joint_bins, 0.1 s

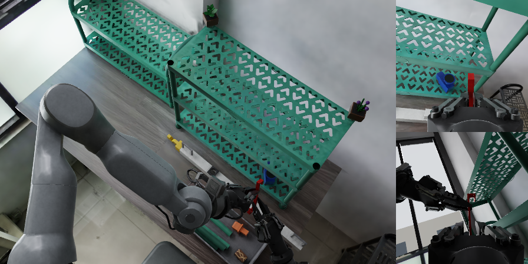R joints -33 51 -40 68 95 37 -65, 482 -6 250, 34 83 45, 92 -20 -33, 24. L joints -47 -55 96 -123 -140 -21 -48, 498 12 290, 70 -29 -66, -9 -94 32, 11. Camera 155 -40 1320, 34 27 -90, 62 -79 0

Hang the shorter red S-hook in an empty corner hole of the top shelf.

125 126 129 126 131 129 121 70 125 124 127 125 127 125 119 0
